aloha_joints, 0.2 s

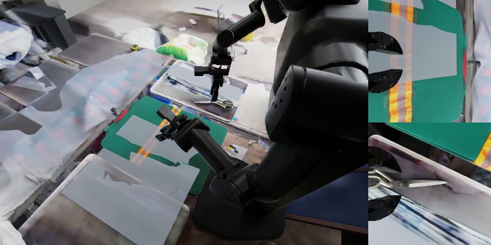R joints -28 -68 60 -111 -103 56 -42, 252 -302 49, 2 1 -100, 34 -94 0, 46. L joints -5 10 -36 -93 35 39 38, 441 30 17, 65 -9 -75, -13 -99 0, 31. Camera 146 478 799, 21 -57 -79, -94 -35 1
[-0.094, 0.176, -0.627, -1.616, 0.620, 0.684, 0.660, 0.30, -0.488, -1.188, 1.053, -1.939, -1.797, 0.976, -0.739, 0.44]

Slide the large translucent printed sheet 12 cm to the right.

[-0.108, 0.147, -0.651, -1.584, 0.625, 0.686, 0.670, 0.30, -0.486, -1.188, 1.055, -1.938, -1.796, 0.975, -0.740, 0.43]
